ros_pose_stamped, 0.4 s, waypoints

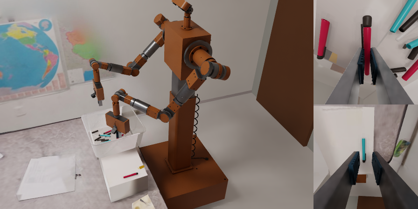R 511 -266 222, 0 1 -100, 1 -100 -1, 21. L 461 65 162, 0 1 -100, 56 -83 -1, 8. Base. Camera 728 1519 1408, -28 -78 -56, -94 34 0
right_pose: {position: {x: 0.5106, y: -0.2656, z: 0.2216}, orientation: {x: -1.000, y: -0.007, z: 0.000, w: 0.003}}
right_gripper: {position: 0.0212}
left_pose: {position: {x: 0.4607, y: 0.0653, z: 0.1618}, orientation: {x: -0.957, y: -0.292, z: -0.001, w: 0.007}}
left_gripper: {position: 0.0082}
base: {forward: 0.0000, left: 0.0000, turn_left: 0.000}

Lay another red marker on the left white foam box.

right_pose: {position: {x: 0.5094, y: -0.2682, z: 0.2325}, orientation: {x: -1.000, y: -0.006, z: 0.003, w: 0.000}}
right_gripper: {position: 0.0208}
left_pose: {position: {x: 0.4587, y: 0.0706, z: 0.2115}, orientation: {x: -0.957, y: -0.290, z: 0.002, w: 0.004}}
left_gripper: {position: 0.0000}
